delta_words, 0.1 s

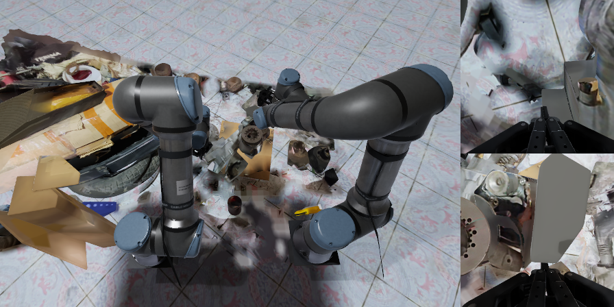R 185 928 709, -7 100 4, 54 0 84, 0. L -176 1102 637, -12 98 -18, 82 19 53, 0. Camera 1206, -2 86 51, 100 2 0

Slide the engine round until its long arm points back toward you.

R left 4 up 3 away 14 ccw 3 open 1 L right 7 up 1 near 11 ccw 3
